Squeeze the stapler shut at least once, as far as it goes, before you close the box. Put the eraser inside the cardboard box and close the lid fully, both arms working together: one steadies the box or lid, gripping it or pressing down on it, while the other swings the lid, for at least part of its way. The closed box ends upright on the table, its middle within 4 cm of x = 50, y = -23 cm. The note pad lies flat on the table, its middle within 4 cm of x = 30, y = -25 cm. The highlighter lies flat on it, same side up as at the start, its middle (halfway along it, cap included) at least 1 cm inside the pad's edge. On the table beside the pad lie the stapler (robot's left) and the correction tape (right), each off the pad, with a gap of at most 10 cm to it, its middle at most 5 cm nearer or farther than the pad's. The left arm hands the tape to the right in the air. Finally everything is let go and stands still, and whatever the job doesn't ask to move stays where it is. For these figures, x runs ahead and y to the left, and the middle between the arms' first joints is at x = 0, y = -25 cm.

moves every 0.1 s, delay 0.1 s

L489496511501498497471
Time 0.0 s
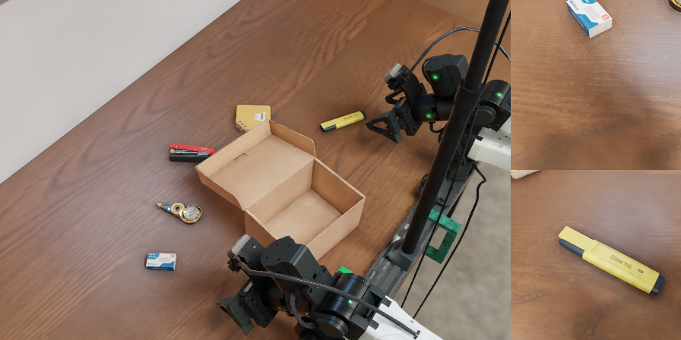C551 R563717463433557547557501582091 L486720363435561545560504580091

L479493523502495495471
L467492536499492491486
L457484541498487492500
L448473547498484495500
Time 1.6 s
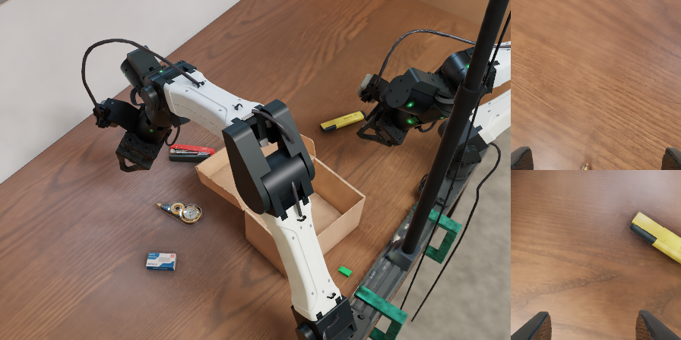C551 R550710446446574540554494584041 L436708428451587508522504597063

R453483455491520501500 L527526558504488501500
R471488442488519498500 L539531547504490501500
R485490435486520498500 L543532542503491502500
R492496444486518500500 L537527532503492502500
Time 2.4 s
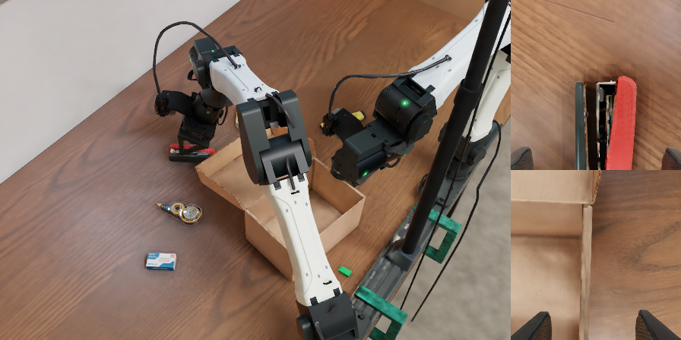C551 R537710419469587539574496567041 L459727453455589503511503599063

R496496493497503503500 L494495504501498504500
R496496494498501502500 L494495504501499504500
R496496494 L494495504501499504500
R497496495 L496497503
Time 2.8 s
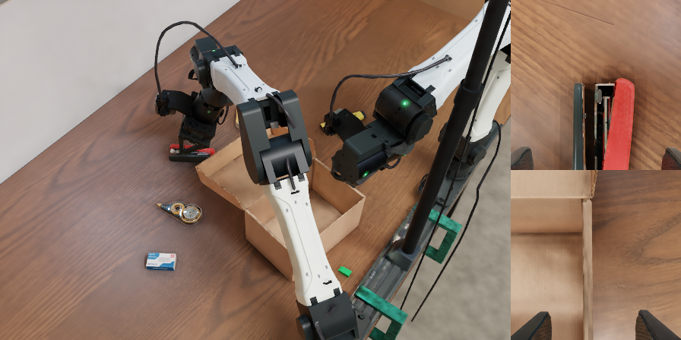C551 R537709418469587538576499565041 L458727453453588503509502600063

R498498497 L497499503
L499501502
L500502501
hold
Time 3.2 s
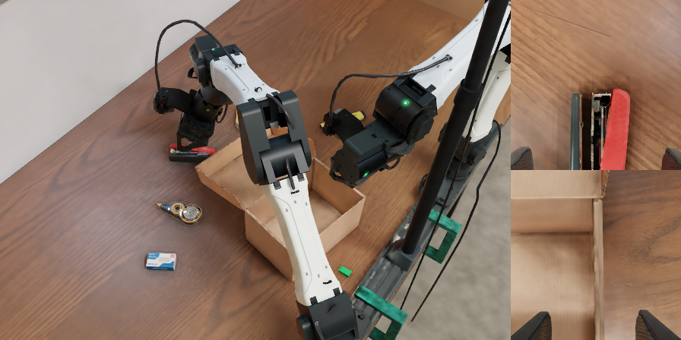C551 R536709417468587537576500565041 L457726454451587503509502600063

hold
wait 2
R500511506 L496510498500502499500
R499522511 L491520495500503499500
R499530515 L490529491498503499500
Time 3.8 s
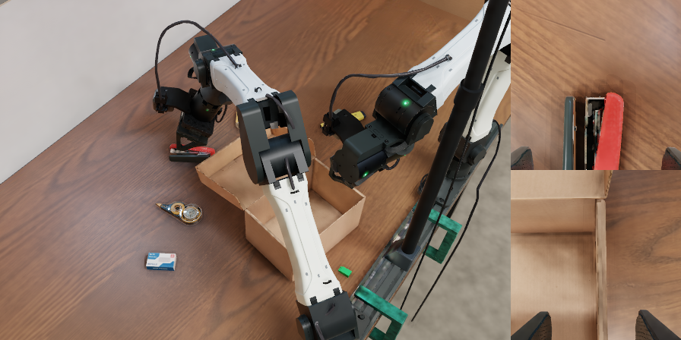C551 R535710417467587536576502565041 L456727455450587505509499600063

R502533519503500496500 L491532487496504497500
R500529516503500496500 L489527491497502497500
R499528514503499496500 L491526493496502497500
R501520512503499496500 L495522494496502497500
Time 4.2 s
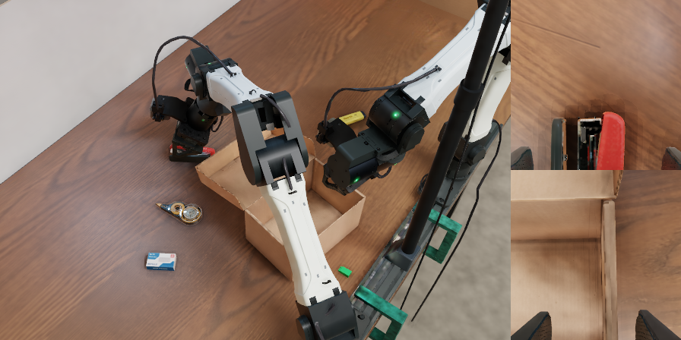C551 R533717419466587536576503565041 L454733455449586506511499599063

R505513511503499496500 L498514496498502497500
R506509509502499497500 L498505497
R506509509502500497500 L498503497
R505508509 L498503496
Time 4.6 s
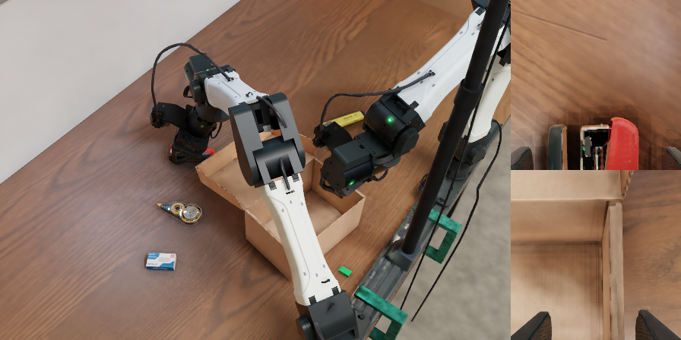C551 R533719419466587536576502566041 L453737455450587505512502599063

R505508509 L498503496
R504506507 L499503495
R503504504 L500503496
R501502502 L501501498
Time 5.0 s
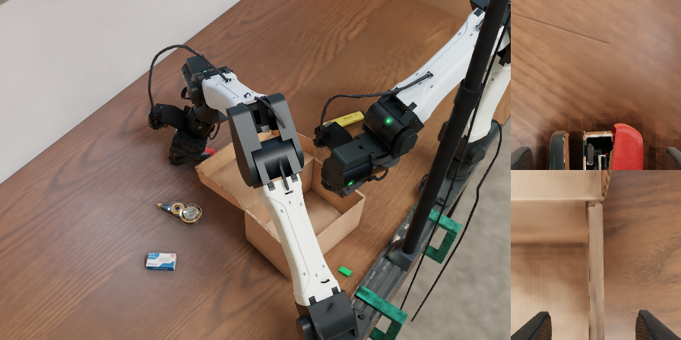C551 R534721421468587538576499565041 L452738454451587505512501599063

hold
L500498499
L500498500
L500498499
L500498500
L500498499
L500498500
L500498500
L500498500
R500500500500500500460 L500498500500500500460
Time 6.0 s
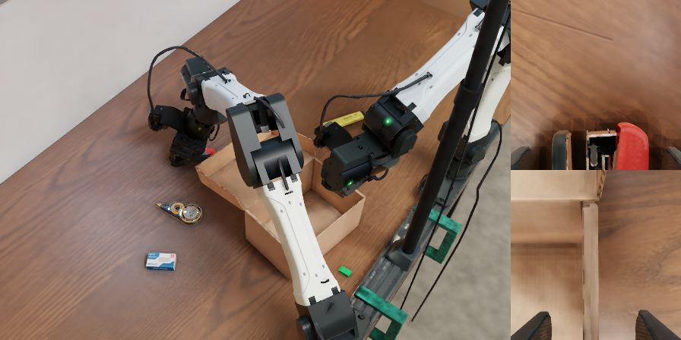C551 R534721422469587538576499566041 L453739454452588505513501599063

R500500500500500500460 L500498500500500500460
R500500500500500500485 L500498500500500500460
R500500500500500500495 L500498500500500500473
R500500500500500500495 L500498500500500500473
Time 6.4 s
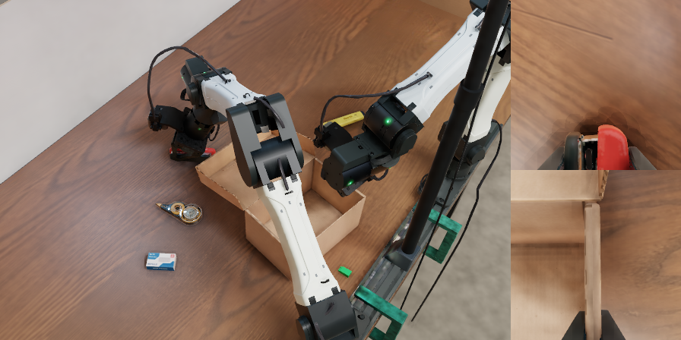C551 R534721422469587538576499565006 L453739454452588505513502599028

R500500500500500500495 L500498500500500500473
L500498500
L500498501
L500498501
L499498501
L499481501
L500465501
L494446500503501502490
L486429503507501504490
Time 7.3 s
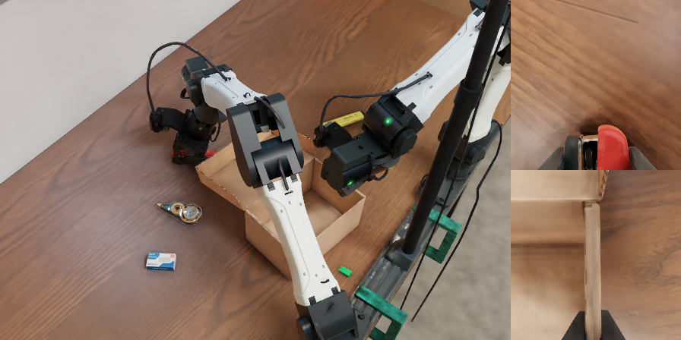C551 R534721422469587538576499565006 L454737450455589499513507599028

L472437484507505504490
L459452467508509504490
R500498500 L457475445503512502490
R500497500 L461494433498514500490
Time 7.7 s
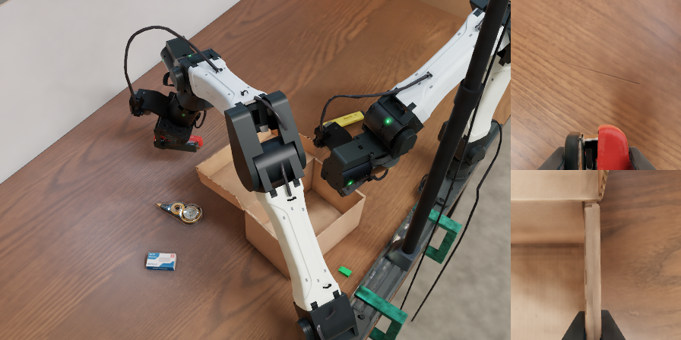C551 R534721422469587538576499565006 L447720447452588508516500599028

R500493500 L481505430496517499490
R500489500 L497506431497519499490
R499484499 L515502433498518499490
R498479499 L524499438500518500490
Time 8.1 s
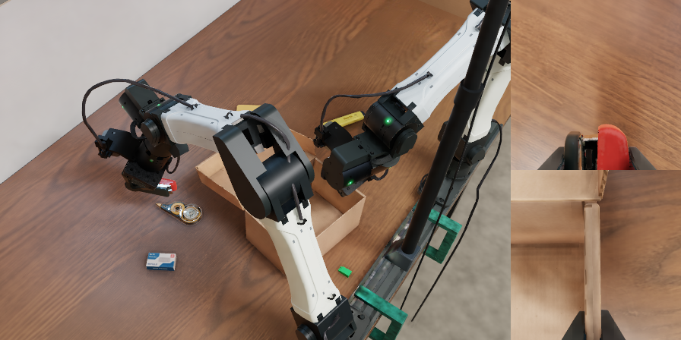C551 R534721422469587538576499565006 L436721420454588511524501597028

R497478498 L526499449501515501490
R494478497498500503495 L522501459501513500490
R493480496498500504495 L513502480501509500490
R491482495497500505495 L506502495501507500490
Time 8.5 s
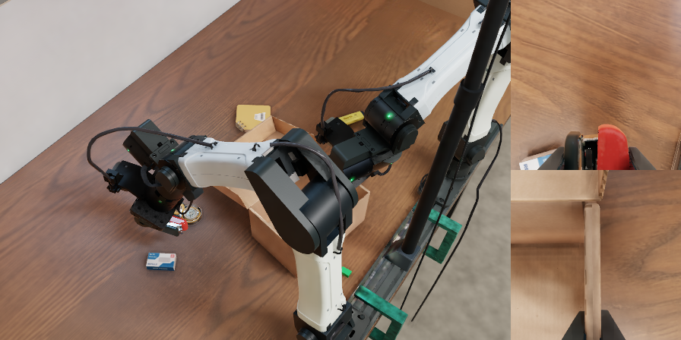C551 R536719423472588539576494565006 L444720398456588517537501593028

R490483495497500506495 L502501504501505501490
R490483495497500506495 L501500504501503501490
R490483495498500506495 L500500504
R490483496498500506495 L500499504
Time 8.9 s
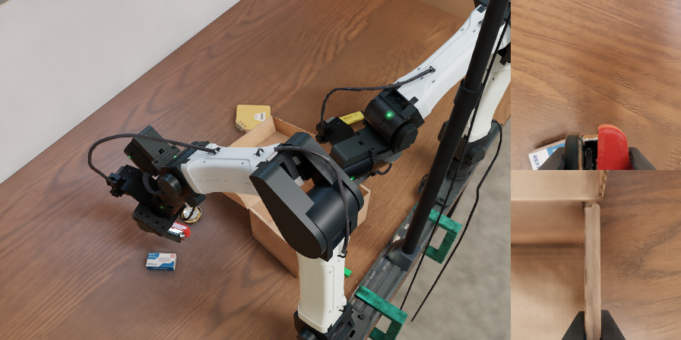C551 R536718422472588539575495565006 L444721397457588518541501591028

R492486497498500505495 L500499503
R495491499499500503495 L500499502
R498496501
hold
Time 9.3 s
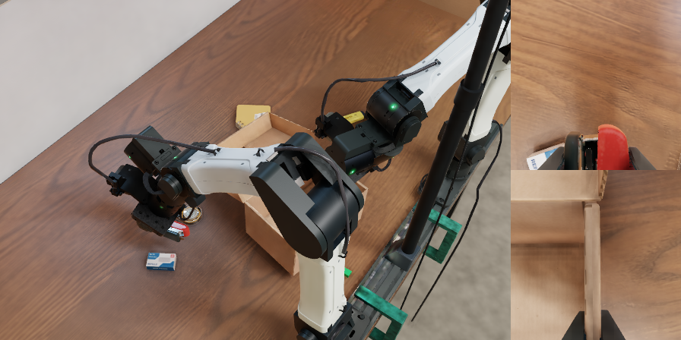C551 R534715421468588536576500566006 L444720397456588519541501591028

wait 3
R489496510501502501495
R478493520501505501495
R468492530501507500495
R463495533502507498495
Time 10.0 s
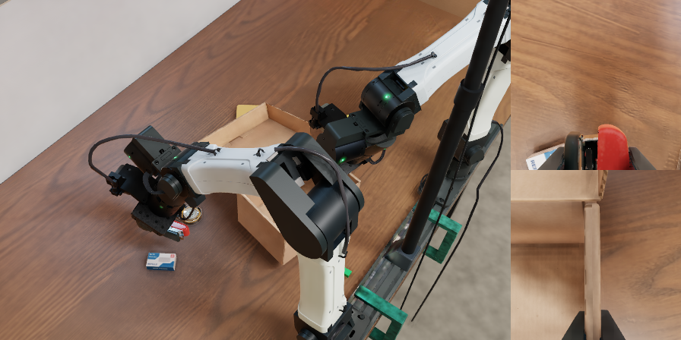C551 R530712426469587538579502562006 L444720397456588519541501591028

R461500534502506497495
R460502533501506497495
R460503533500506497495
R459505532500506497495
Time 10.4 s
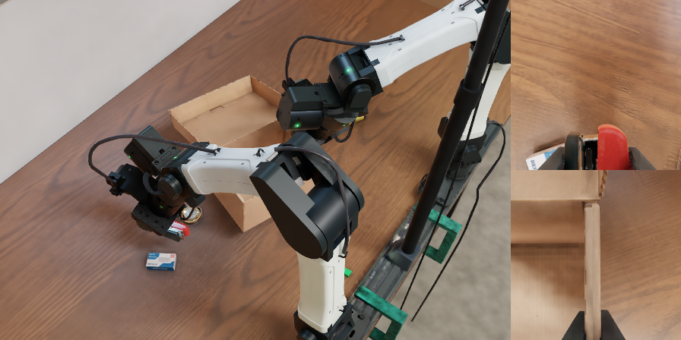C551 R519709438473587542585501553006 L444720397456588519541501591028

R459507531499506497495
R460509531499506497495
R461511532498507497495
R461512531498507497495
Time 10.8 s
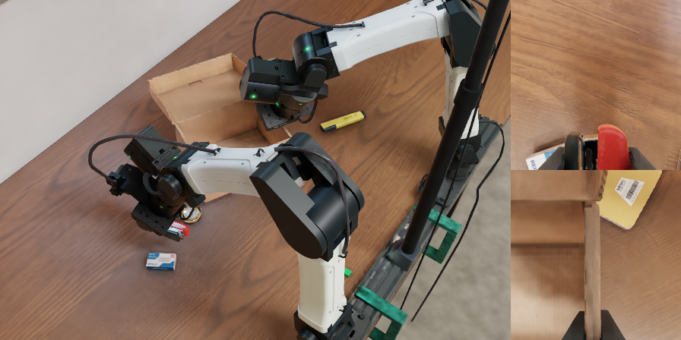C551 R503706452477586546590501543005 L444720397456588519541501591028

R461513531498507497495 L516500508
R460514530497507497495 L531501515500501500490
R460517530497508497495 L552501526500502499490
R460521530497508498495 L562502529500501500490
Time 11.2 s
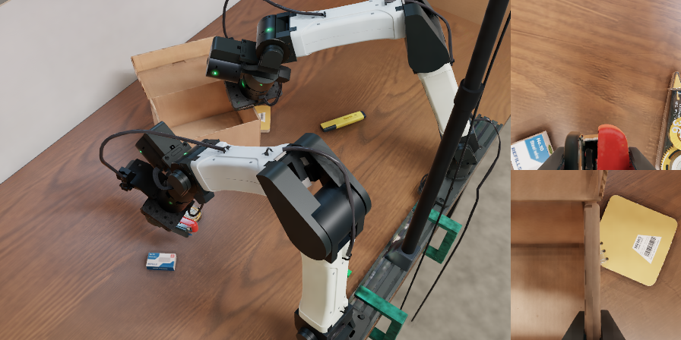C551 R489706465483586548594500534005 L451720401457588522545500589028

R472534519497505498495 L566505528499500500490
R484544509497503498495 L564508524
R493544500497501498495 L551521517498496501490
R497541496497500497495 L539532512498494501490
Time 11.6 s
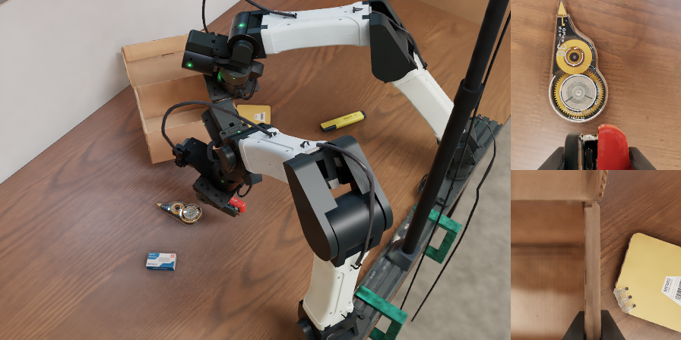C551 R480711473485586549596501528005 L474721413460588526552498585028

R504537495497500495495 L519541502497493501490
R505533495497500494495 L507549496496493501490
R505530495497500495495 L500546489494494501490
R505528495497500495495 L500538488494496501490
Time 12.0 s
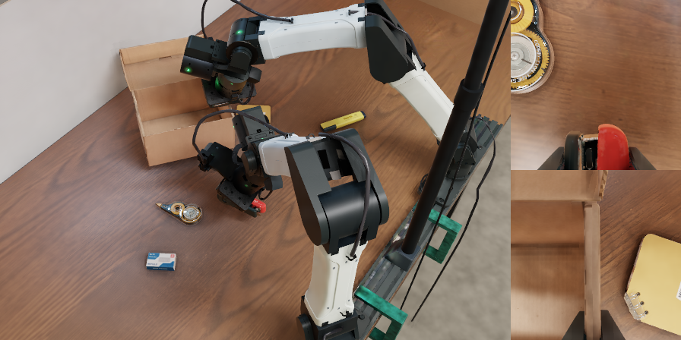C551 R479714473484585549596502528005 L481731417459587528550496587028

R505527495497500495495 L500524491494497501490
R505526495497500495495 L501516492495498501490
R504523495497500496495 L501513493495498501490
R502516496498500497495 L501512493495499501490
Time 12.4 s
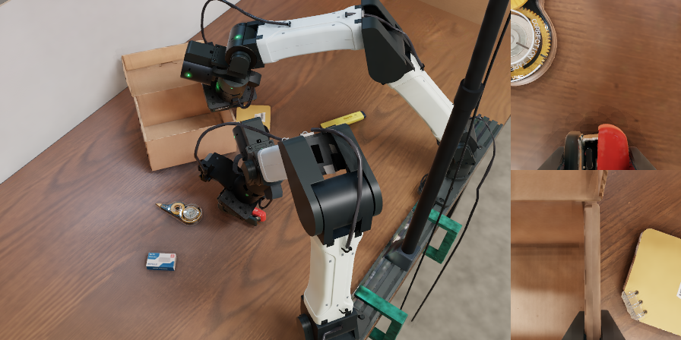C551 R480718473486586548596500528005 L481735416459587527549496587028

R500506497 L501512493495499501490
R499500498 L501512493495499501490
R499500498 L500510494496499501490
L499505497
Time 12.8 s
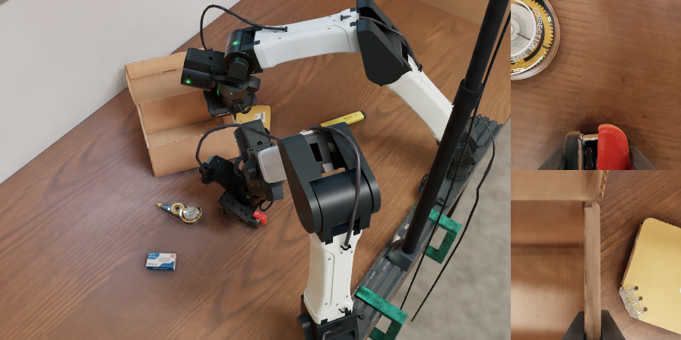C551 R481721473488587547596498528005 L481737415458588524548499588028

L499502499
hold
hold
hold
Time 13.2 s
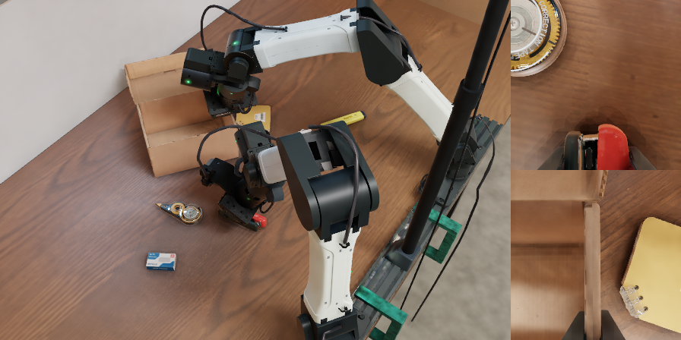C551 R481721473488587547596499528005 L481738414457588522548501588028

R500499501500500500526 L501500500500500500531
R500499501500500500526 L500500500500500500531
R499499500500500500517 L500500500500500500524
hold
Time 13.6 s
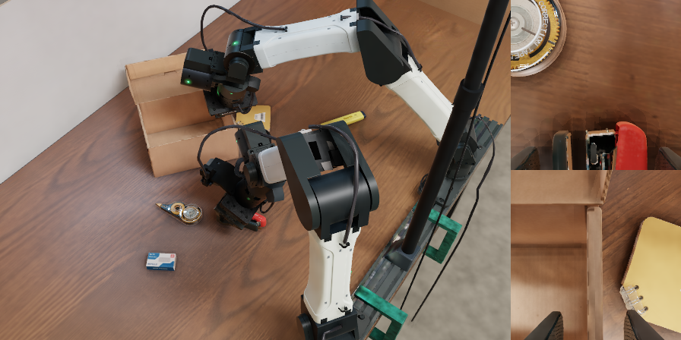C551 R481721473488587547596499527030 L481738414457587522548501588057

hold
hold
R499487500 L500489500
R500477500 L500478500
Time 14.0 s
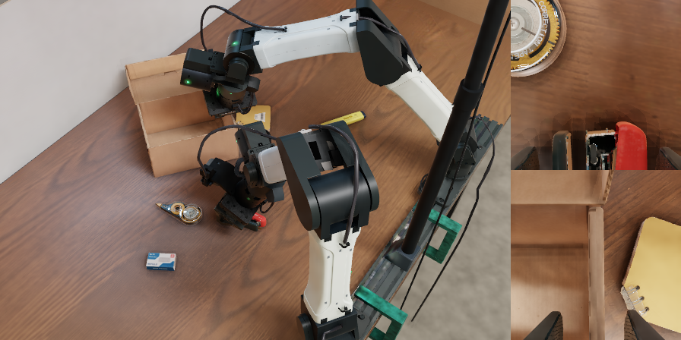C551 R481721473488587547596498527030 L481738414457588522548501588057

R498470500 L500467502
R498467500 L497455509504500501500
R498467500 L494449514506500501500
R498468500 L492449514506500500500
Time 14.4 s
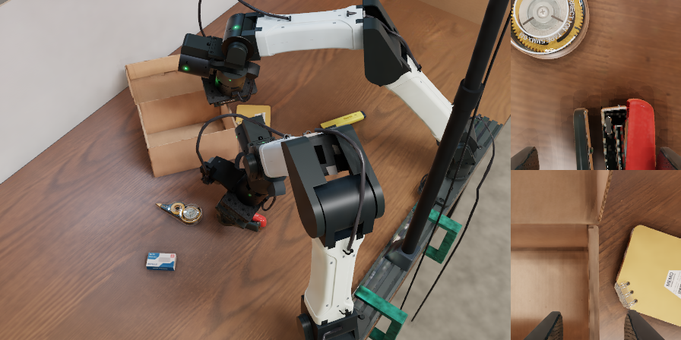C551 R481711472488588547596498527030 L482733411459590517547505588057

R499470502500495502540 L475458512500498488500
R501472503500490501540 L458467511494497476500
R509477505500477499540 L440483515490497464500
R514475509500466501522 L439501516488499456500
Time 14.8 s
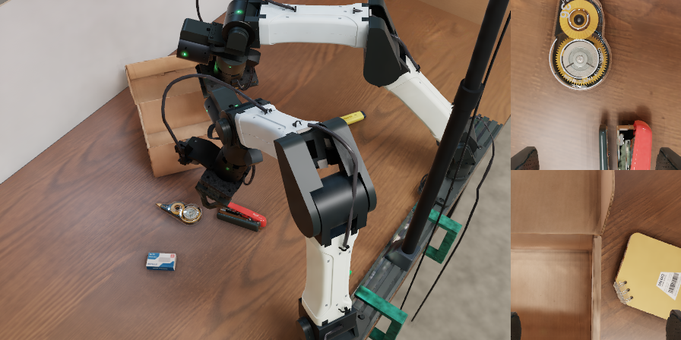C551 R480705472485587546595499532075 L473721412472596505542508591057

R523475513500455500510 L449514519493501459500
R528478512501447498500 L458519520499501465500
R528487508501441496500 L478510518504502479500
R526495504501438496500 L490502516508503490500
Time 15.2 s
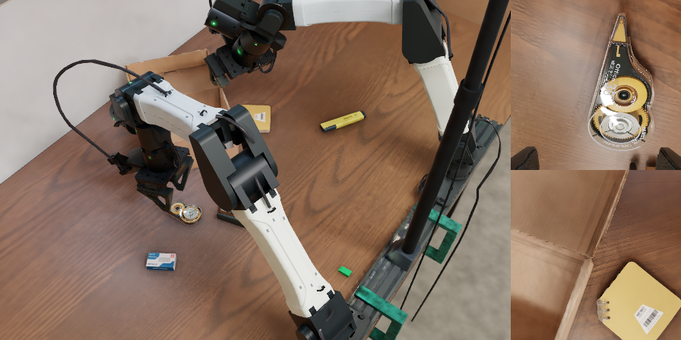C551 R485699479466586538576502565090 L454727413514598484539509592057

R524509501500436497500 L500492510508502495500
R522519498500436499500 L501490508507502497500
R516540492500449501500 L501493505505501497500
R509555488500462503500 L501493504504500498500
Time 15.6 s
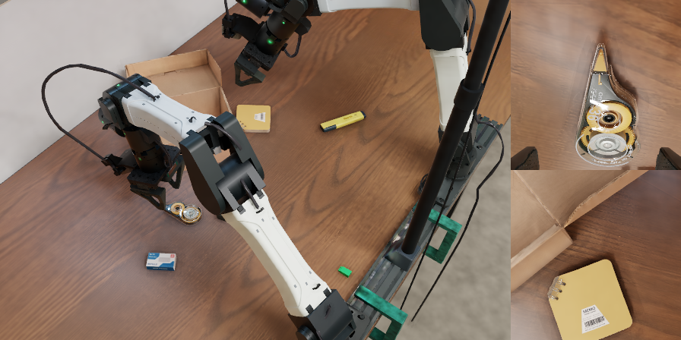C551 R492706485456588516533499594090 L453728416518597488541504591057

R507555484499475502500 L500494504503500499500
R507551486498484500500 L501496502
R507536490497491499500 L500497501
R508522492497494499500
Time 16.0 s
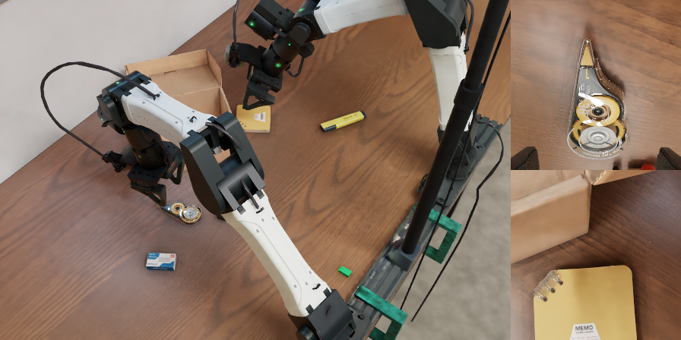C551 R493721483451587507511498599090 L453726417520598490542501591057

R506508495498496500500
R505504496498496501500
R506504496498497500500
R505504496498497500500
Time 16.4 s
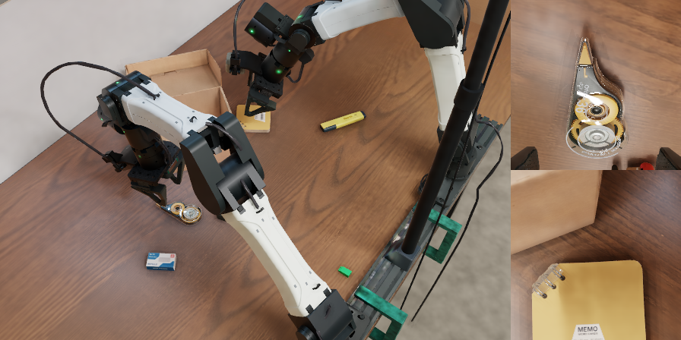C551 R493724482452587506509498600090 L454726417520597490542500591057

R504502496498498500500
R502500497
R501499499
R501498500
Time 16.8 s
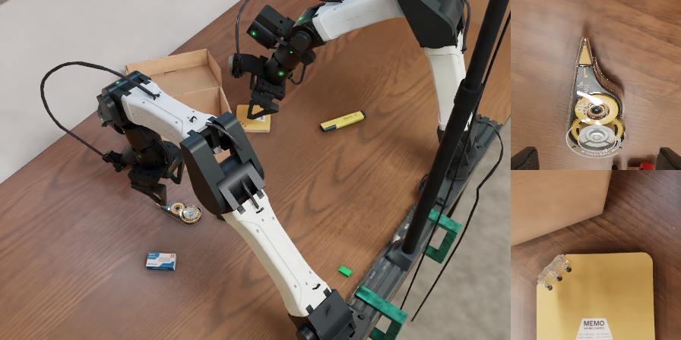C551 R494726481452588503507500600090 L454726417520597490542500591057

R500497500
R500497500
R499497500
R499497500
R499497500
R499497500
R499497500
R499505501
R499513501500499501500
R501520500
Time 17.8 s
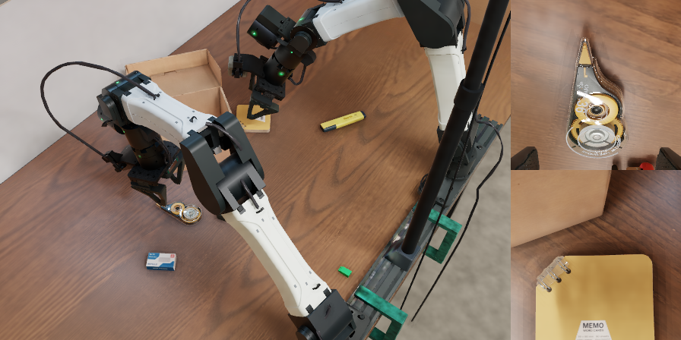C551 R494726481451587503506500600090 L454726417520597490542500591057

R503525499
R504527499499499497500 L502510499
R505530499498500496500 L504520499
R505531499498500495500 L507527496
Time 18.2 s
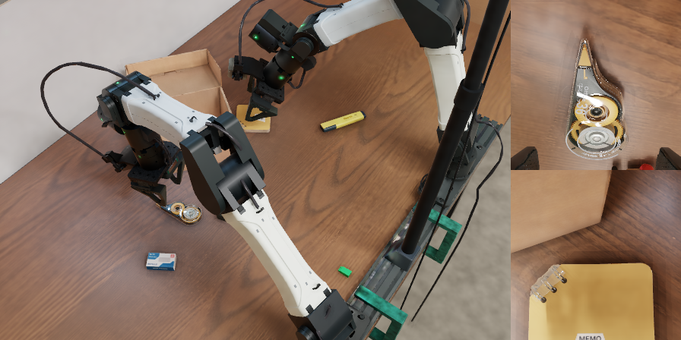C551 R493728482448585504506499600090 L453728417520598491542500591057

R505531499498500495500 L509526494
R505529499498500496500 L508520496
R505528498498500496500 L507516496
R506525498498500496500 L506508498
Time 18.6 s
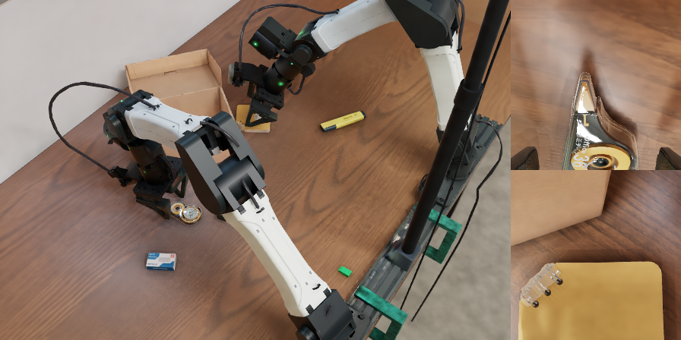C551 R493733482448585504506499600090 L455737416521597490542501591057

R505521499498500496500 L506502498
R505518499498500496500 L504498500
R505517499498500496500 L504498500
R504517499498500496500 L504498500
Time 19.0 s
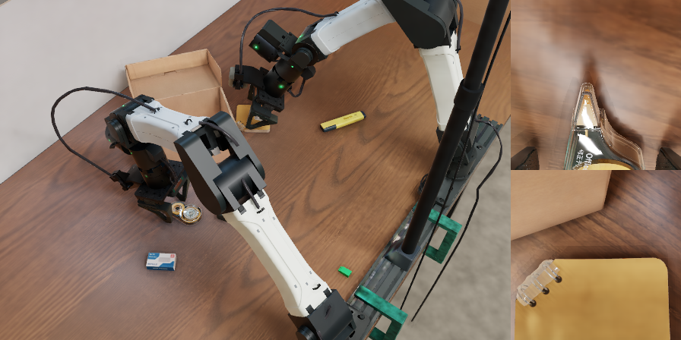C551 R493734481448585504506499600090 L455739415521597489542501591057

R504517499498500496500 L504498500
R504514499498500496500 L503498500
R502507500
hold
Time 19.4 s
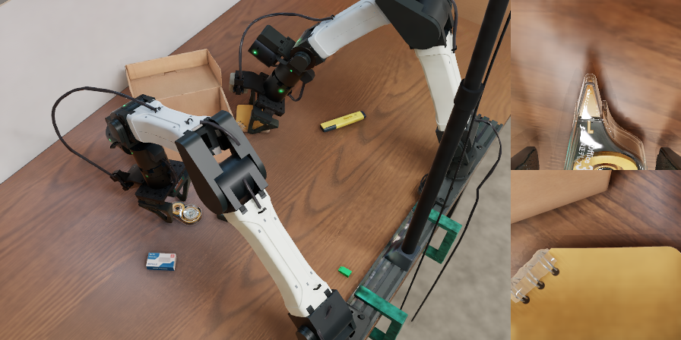C551 R494738481451587503506500600090 L455738415521597490541501591057

hold
hold
R498498500
R498498501
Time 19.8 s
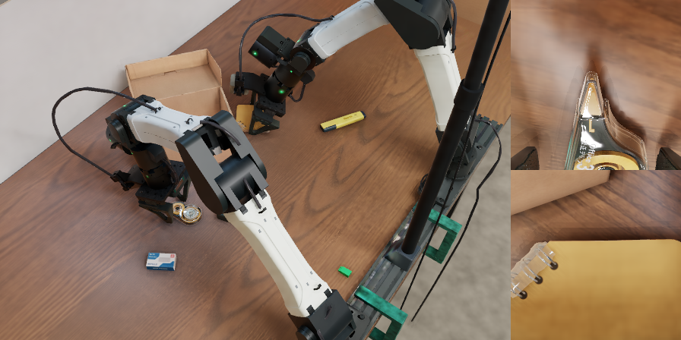C551 R495739481452588502506501600090 L455738415521597490541501591057

R497497501
R497497501
R497497501
R498498501
R499498501
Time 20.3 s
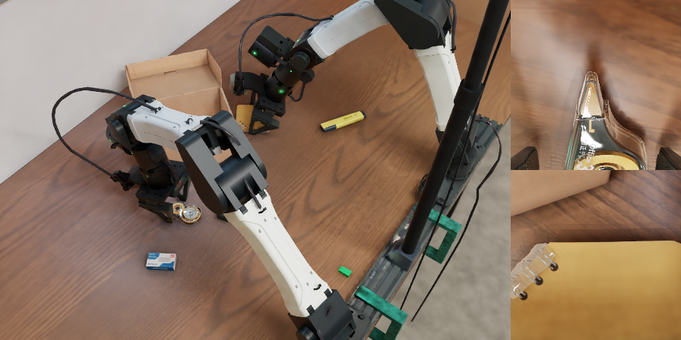C551 R495739481452588502506501600090 L455738415521597490541501591057

R499499500
hold
R499499500501500501460
R499499500501500501460
R500500500500500500460
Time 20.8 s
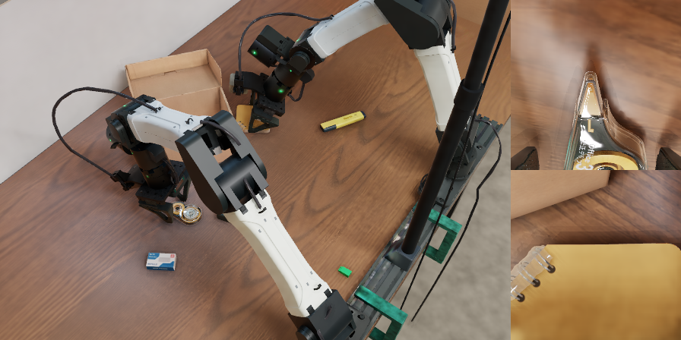C551 R495738481452587502506501600079 L456738415521597490541501591057

R500500500500500500460
R500500500500500501460
hold
hold
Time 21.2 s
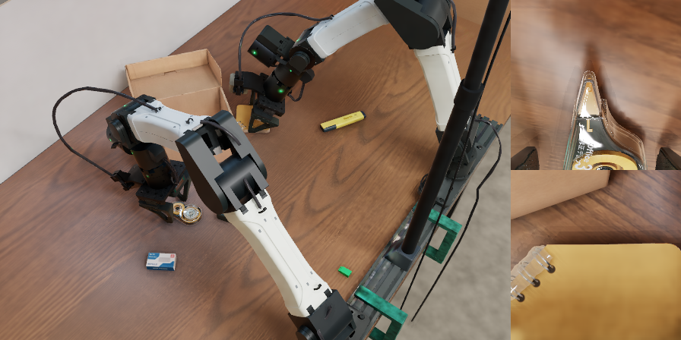C551 R494738481451587502506501600079 L456738415521597490541501591057

R501490499
R501480499
R500469500
R498459501
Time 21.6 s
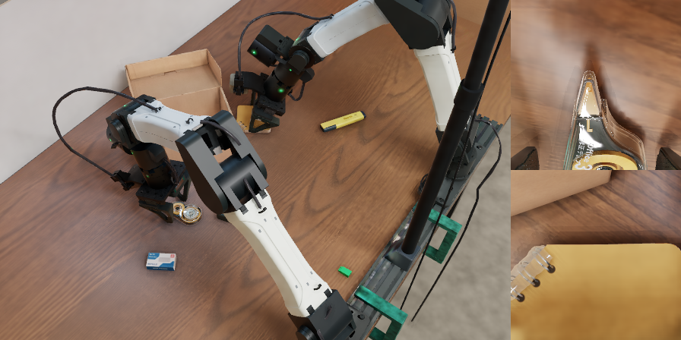C551 R496738481454589501506502600079 L456738415521597490541501591057

R501455493502495505490
R505455484503490506490
R518464465503481506490
R532478449501474504490
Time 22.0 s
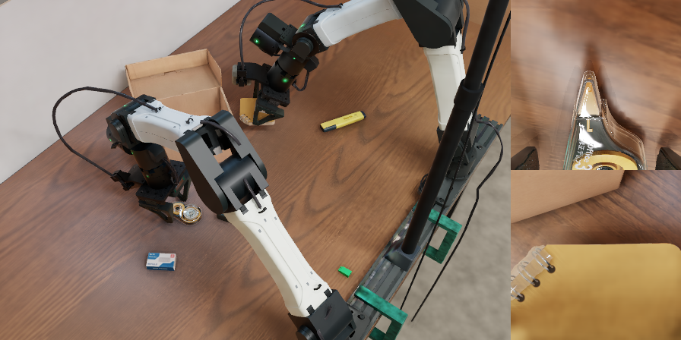C551 R498729479453588499501501600079 L456738415521597490541501591057

R539491432500465501490
R535495422500459501490
R518494416500454502490
R505493415500451503490
